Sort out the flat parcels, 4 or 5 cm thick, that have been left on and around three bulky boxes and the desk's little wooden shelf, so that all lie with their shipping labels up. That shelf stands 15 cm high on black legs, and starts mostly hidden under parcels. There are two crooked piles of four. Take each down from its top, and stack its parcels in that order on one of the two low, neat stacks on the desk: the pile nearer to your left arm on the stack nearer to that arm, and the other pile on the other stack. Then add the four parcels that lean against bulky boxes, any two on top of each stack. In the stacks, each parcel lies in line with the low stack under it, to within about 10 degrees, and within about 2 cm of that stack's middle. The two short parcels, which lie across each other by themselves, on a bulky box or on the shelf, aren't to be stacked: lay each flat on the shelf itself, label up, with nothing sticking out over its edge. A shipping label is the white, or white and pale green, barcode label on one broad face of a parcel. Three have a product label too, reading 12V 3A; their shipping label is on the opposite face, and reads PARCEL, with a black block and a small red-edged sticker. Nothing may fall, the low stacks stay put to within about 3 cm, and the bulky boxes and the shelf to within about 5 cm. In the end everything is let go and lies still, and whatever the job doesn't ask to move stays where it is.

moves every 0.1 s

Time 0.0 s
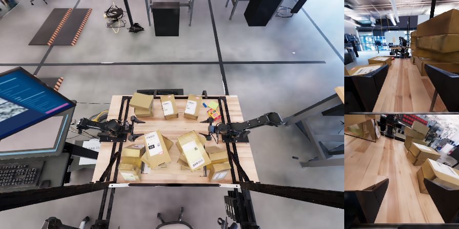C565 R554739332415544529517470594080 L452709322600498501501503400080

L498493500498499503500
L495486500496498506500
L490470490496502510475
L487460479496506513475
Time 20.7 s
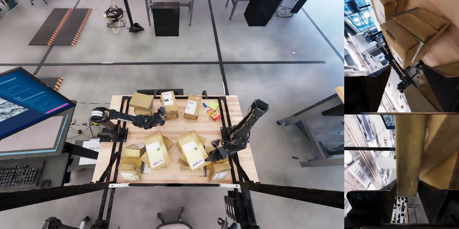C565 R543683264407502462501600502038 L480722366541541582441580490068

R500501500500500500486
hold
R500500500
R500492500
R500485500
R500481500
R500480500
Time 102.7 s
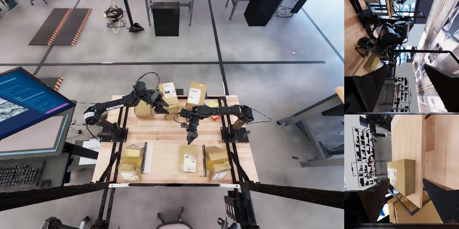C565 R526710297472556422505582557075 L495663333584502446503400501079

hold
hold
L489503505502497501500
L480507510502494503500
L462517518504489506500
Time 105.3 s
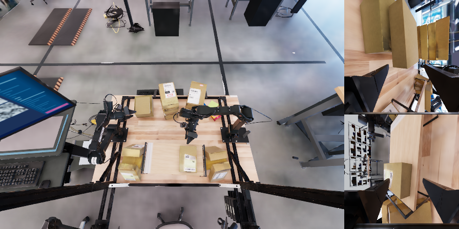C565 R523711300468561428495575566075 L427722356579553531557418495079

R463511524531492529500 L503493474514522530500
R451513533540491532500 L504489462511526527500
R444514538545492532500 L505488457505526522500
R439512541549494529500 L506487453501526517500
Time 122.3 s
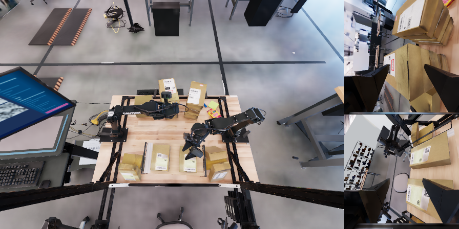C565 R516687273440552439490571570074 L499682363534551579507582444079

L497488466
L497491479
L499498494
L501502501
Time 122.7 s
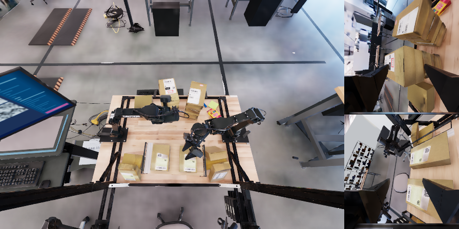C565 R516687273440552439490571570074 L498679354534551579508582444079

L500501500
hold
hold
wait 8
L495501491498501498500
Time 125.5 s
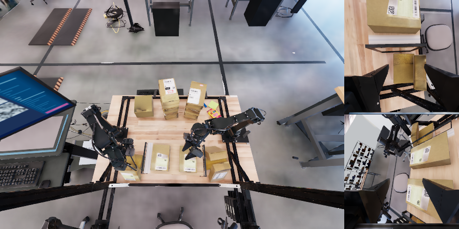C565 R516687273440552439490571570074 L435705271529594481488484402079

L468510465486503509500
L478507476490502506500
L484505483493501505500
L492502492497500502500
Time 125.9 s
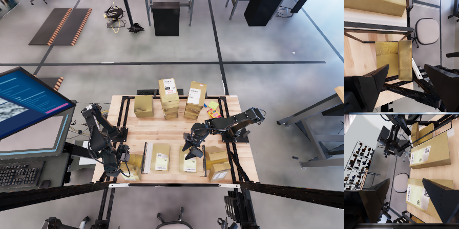C565 R516687273440552439490571570074 L426708262521593469488471405079

L498500498
hold
hold
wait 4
R501494508499502502500 L502506494
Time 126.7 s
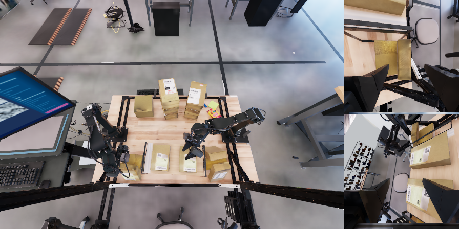C565 R516686274440552439490571570074 L426708262521592468489470405079

R502488518499504503500 L504512488500498500500
R503478536499509506500 L505520485
R503471548499513509500 L506524486
R502466560499518513500 L506521489
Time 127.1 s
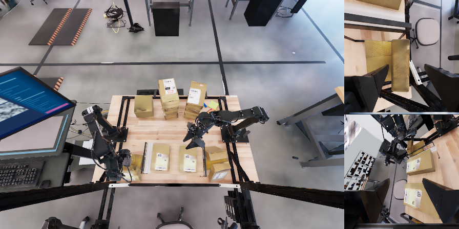C565 R518677289427544448493571570074 L428715256522593469490470405079

R502465565500520514500 L505516492
R504463568502522515500 L502510497500500500487
R505463568503523515500 L501507502500500500487
R507466565503523515500 L501504505500500500479
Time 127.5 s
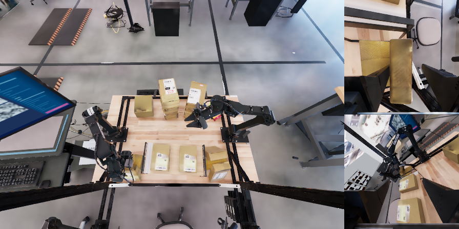C565 R519662316407528475501568573074 L429720256522593469491470405065

R508467564504522515500 L501502506500500500486
R508472554504519512500 L500501506499500500479
R508477545503516510500 L500502506499500500485
R506484530502511507500 L500501504500500500474
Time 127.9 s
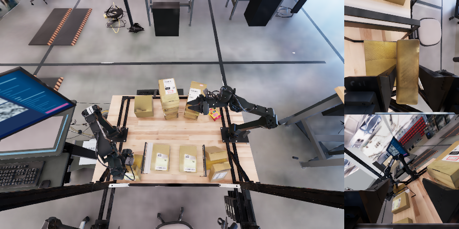C565 R522652337401513501509565576074 L429720258522592469491470405041

R505489521502508505500 L500501501500500500481
R503495509501504502500 L500499500500500500482
R501499503 L499499501500500501482
L500491501500500501482
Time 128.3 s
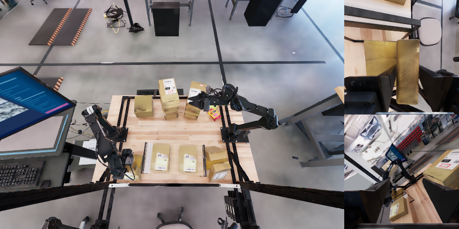C565 R523650341401510506511564576074 L429720259521593469491470405041

L500483501
L500478501
L500478502
L502471498494510495490
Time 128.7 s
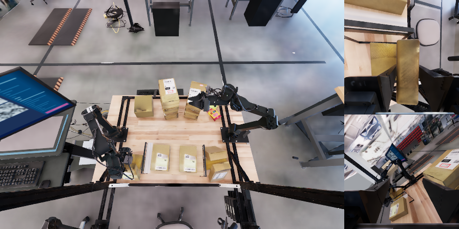C565 R523650341401510506511564576074 L429711259521592468489469405041

L504466494488520491490
L515452493477518488490
L526443495469512488490
L542447509468491495490
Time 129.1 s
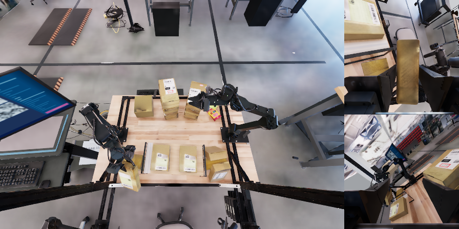C565 R523650341401510506511564576074 L437693257525573436467444424041

L553457521469474504490
L560468533472466510490
L560473538473467510490
L558477542475471508490
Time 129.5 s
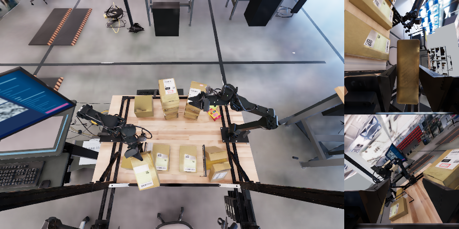C565 R523650341401510506511564576074 L462681270549550429506417445040

L557479545477473506490
L555481548479478502490
L554482550481480499490
L552481553483484496490
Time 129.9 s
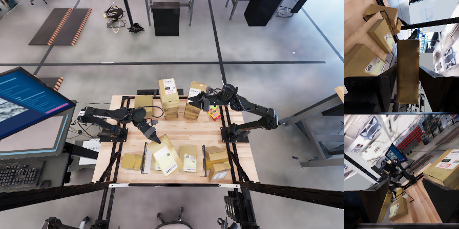C565 R523650341401510506511564576074 L485674290570533436522406476040

L551481555485486494490
L547481556487489491490
L544482555490491489490
L536485548493493489490
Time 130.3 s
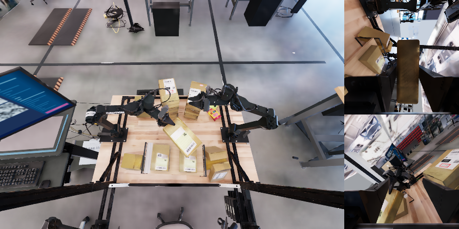C565 R523650341401510506511564576074 L504668312582514445513401495040

L529487542495494489490
L519490529497496492490
L513493520498498495490
L506496508
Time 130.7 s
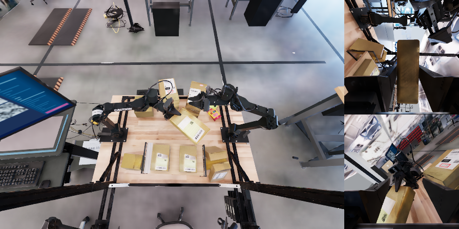C565 R523650341401510506511564576074 L512665323586504449504400500040

L502497502
L500498499
hold
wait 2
R503503496493497501500
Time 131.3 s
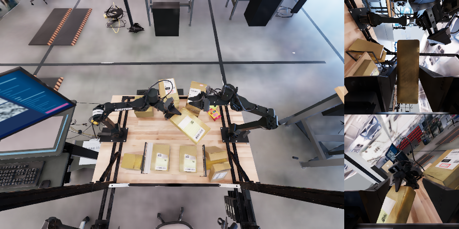C565 R524650340401510506511565575074 L512664323586503449504400500040

R507506493487494502500
R515512484476487501500
R521518477468483500500
R526524471463479497505
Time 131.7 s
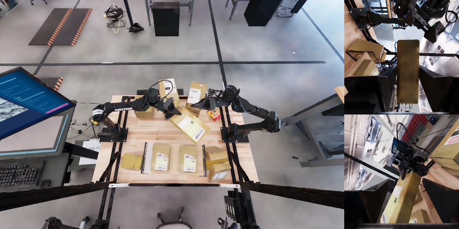C565 R530656333401507485499588548075 L512664323586503449504400500040

R528526467462476494505
R525521470468478493500
R520515473474481493500
R513509482483487494500
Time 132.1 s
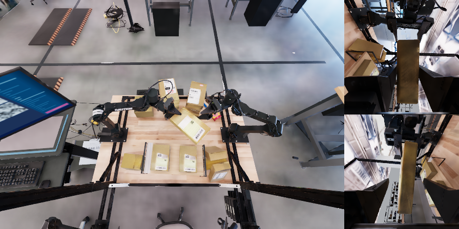C565 R539663322410502457499600506079 L512664323586503449504400500040

R509506487489490495500
R505502493495495498500
R501500498
hold
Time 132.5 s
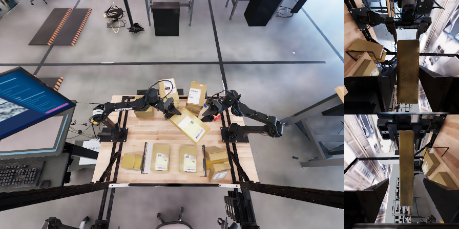C565 R541664319413501451502600499079 L512664323586503449504400500040

hold
hold
R494503499499499501500
R489505497497499501500
R482503491
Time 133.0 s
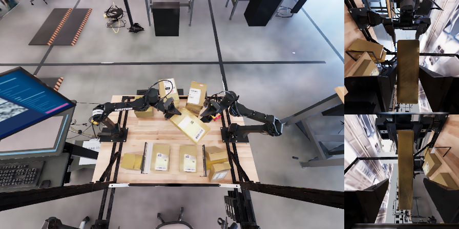C565 R538665318413499450501600497079 L512664323586503449504400500040

R476500487
R478499488
R482499490
R490500495500500500484
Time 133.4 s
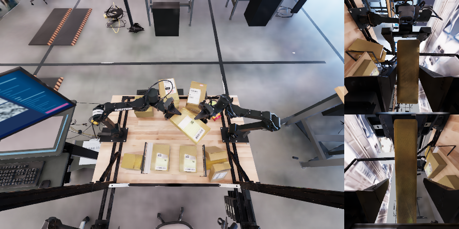C565 R530665314413500450501600497076 L512664323586503449504400500040

R496499497500500500484
R498500500500501500467
R499500499500500500476
R500500500500500500486
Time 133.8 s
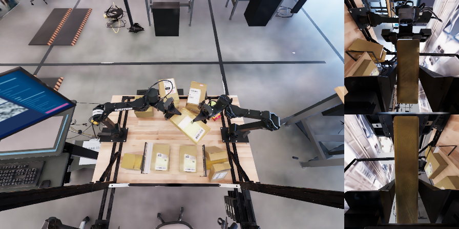C565 R529665314413499450501600497042 L512664323586503449504400500040

hold
hold
hold
hold
R500500500500500500485
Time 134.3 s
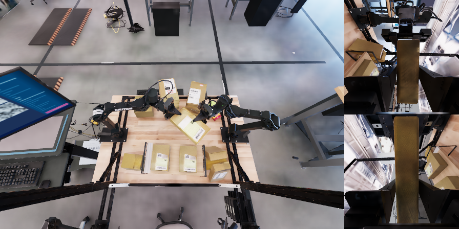C565 R529665314413499450501600497040 L512664323586503449504400500040

R500500500500500500485
R500500500500500500488
R500500500500500500488
R500501500500500500488
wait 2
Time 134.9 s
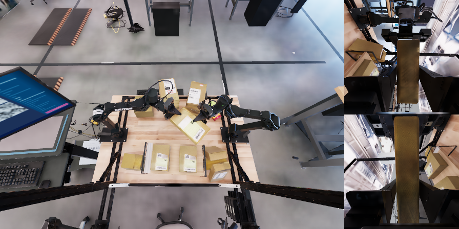C565 R529665314413499450501600497039 L512664323586503449504400500040

L500500500500500499514
L500500500500500499512
L500500500500500500509
hold
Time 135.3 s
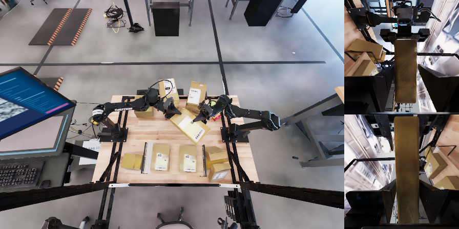C565 R529665314413500450501600497039 L512664323586502449503400500051

hold
hold
L499501501500500500514
L497501501500500500514
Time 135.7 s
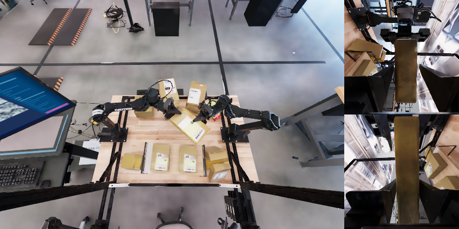C565 R529665314413500450501600497039 L512664323586502448503400500060

L487500507500500500523
L478501513500500500516
L472500517500500500509
L470501517
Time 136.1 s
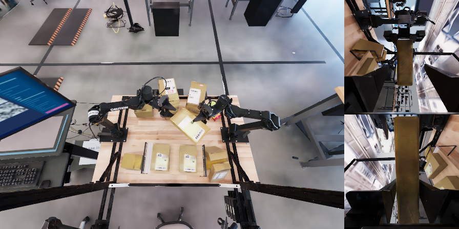C565 R529665314413500450501600497039 L503664328586502448502400500079

L482501510
L494501503
hold
hold
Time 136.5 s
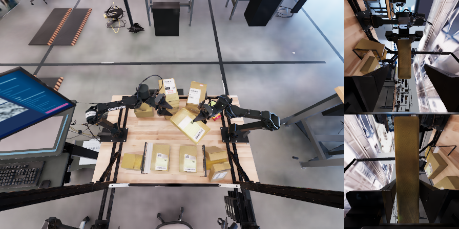C565 R529665314413500450501600497039 L500664330585502448502400500079

hold
hold
R510501502502498500490
R522501503505497502490
R532502520509506503490
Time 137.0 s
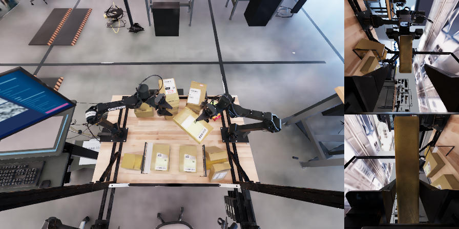C565 R535665316414500450499600502039 L500664330585502448502400500079

R536504538512516504490
R525507559507528499490
R512510569500535495490
R507511574495538494490
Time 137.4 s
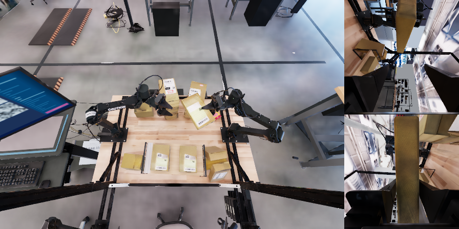C565 R543667335402505480503600509039 L500664330585502448503400500079

R507512574495537494490
R510513571496534494490
R512514569496532493490
R512512559497527494490
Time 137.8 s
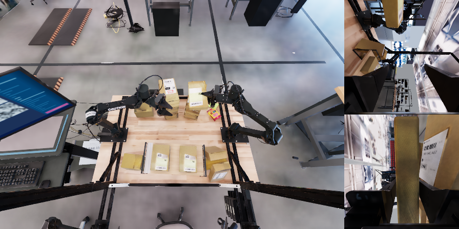C565 R548673367407515533515599498039 L500664330585502448503400500079

R512511549498521495490
R509508533499514496490
R507506523499510497490
R503503510500505499490
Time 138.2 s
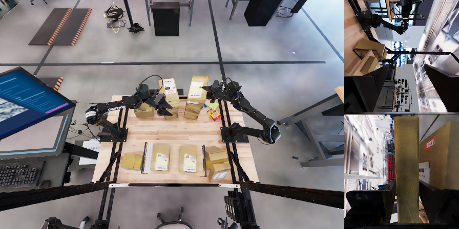C565 R552676380415520549519598493039 L500664330585502448503400500079

R501501503
hold
hold
hold
R500509503500499500490
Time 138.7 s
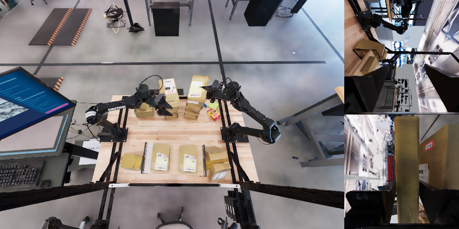C565 R552677380416520550519598493039 L500664330585502448503400500079

R499518505499498500490
R499520504
R499517501
R500511500500499500514
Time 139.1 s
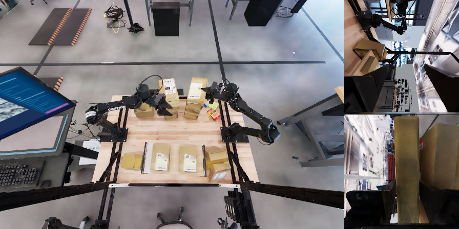C565 R552683381415520549519598494040 L500664330585502448503400500079

R500507500
R498504500498500492509
R496502501496501485500
R495500501495500479510
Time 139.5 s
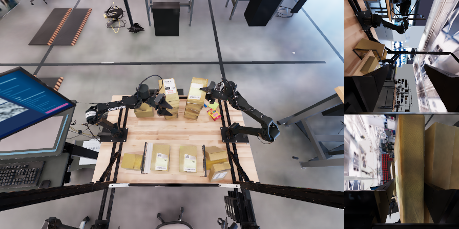C565 R551684381418533547532594490053 L500664330585502448503400500079

R494500502494500477510
R495500501494500479511
R497500502495500482505
R507500499497500490500
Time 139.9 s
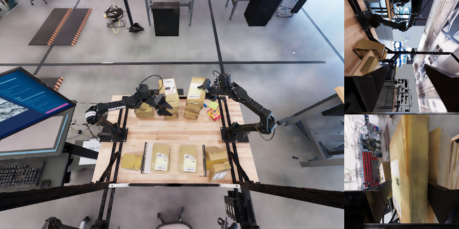C565 R550683382429556543555582483065 L500664330585502448503400500079

R517501496499500496500
R523502495
R524502493
R528494489
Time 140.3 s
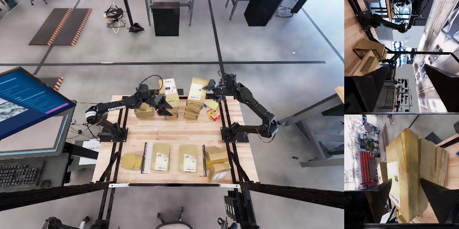C565 R559683379430557543556581483065 L500664330585502448503400500079

R531486486
R519490491
R505498497
R499501499
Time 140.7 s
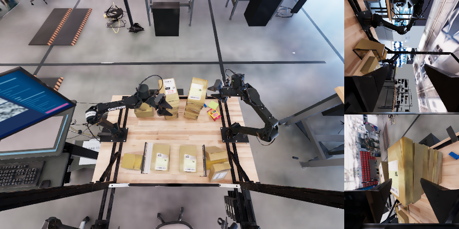C565 R565679376430557543556581484065 L500664330585502448503400500079

R500501500
hold
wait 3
R500502490503499495500
R501504480505497490500
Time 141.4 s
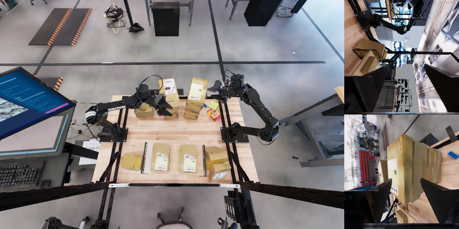C565 R564680373432559543560579486065 L500664330586502448502400500079

R502508460508490483500
R503511445509485479500
R505516434508477478505
R508519432506474479505
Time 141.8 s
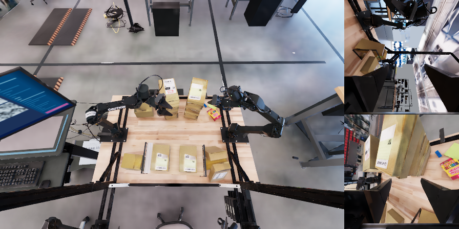C565 R566685351441573534580559512068 L500664330586502448502400500079

R509521432504470481506
R510520435504469483500
R513519439504468485505
R514519440505466486500
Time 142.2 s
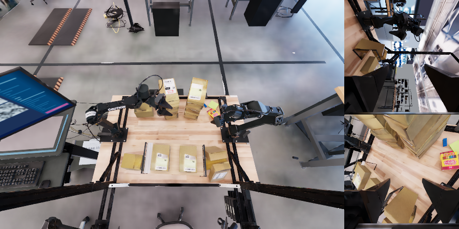C565 R570692324448584513577539551074 L500664330586502448502400500079

R517519444507465488505
R518518445508464489500
R520518447511464491500
R522517447512463494500
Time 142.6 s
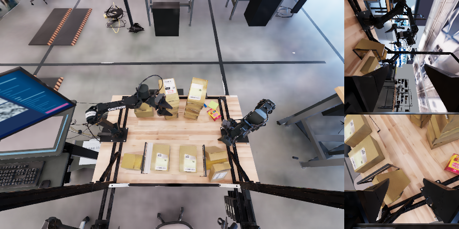C565 R577699302458591500545521587077 L500664330586502448502400500079

R524517450514464499500
R525517452514465502500
R523516461514470505500
R520515468513474506500
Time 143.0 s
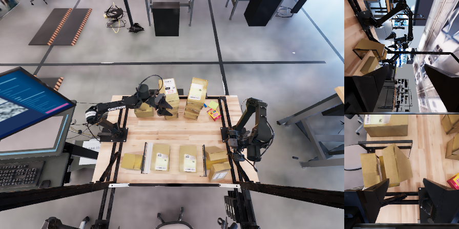C565 R586705286457590498505505600077 L500664330586502448502400500079

R514512478510482506500
R510508485507487505500
R505504493504494503500
R502502498502497501500
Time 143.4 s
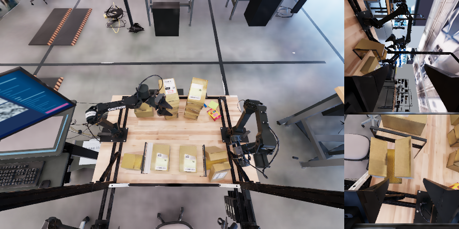C565 R590709279451587498485494599077 L500664330586502448502400500079

hold
hold
hold
hold
R494508500498502500500
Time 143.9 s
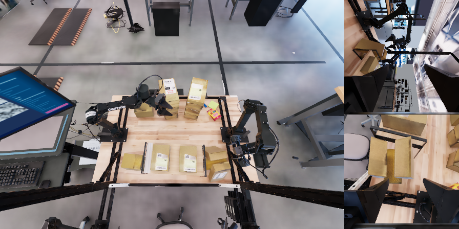C565 R589710279451587498486494599077 L500664330586502448502400500079

R488516501497503499500
R485522501
R485524501
R488521501
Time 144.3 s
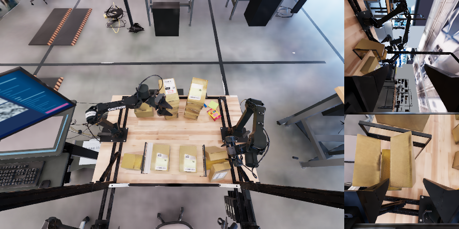C565 R584718280452588498488496599077 L500664330586502448502400500079

R491516500
R494508507500500500495
R496502513500500500495
R497498515500500500489
